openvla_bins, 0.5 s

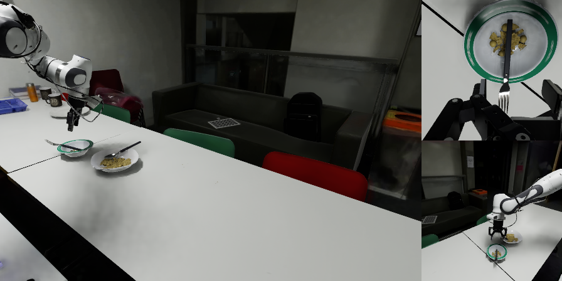R -672 -64 1250, -32 88 35, 13 41 -91, 70. Camera 607, 2 -91 -40

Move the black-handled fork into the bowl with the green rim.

129 121 125 126 128 127 255
